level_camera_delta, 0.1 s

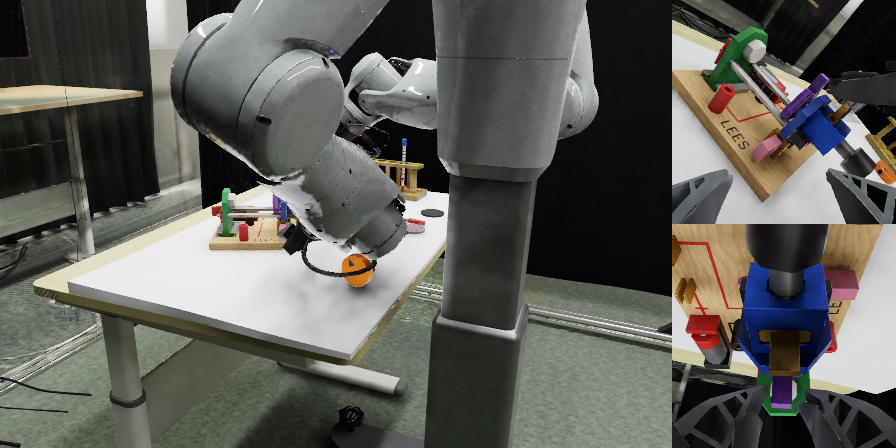R -101 266 1045, -71 70 -2, 2 -1 -100, 25. L -64 304 918, -39 29 87, 64 -59 49, 54. Camera 389, 0 32 95, 100 0 0

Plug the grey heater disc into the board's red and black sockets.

R514486502500500500501 L500500500500500500501
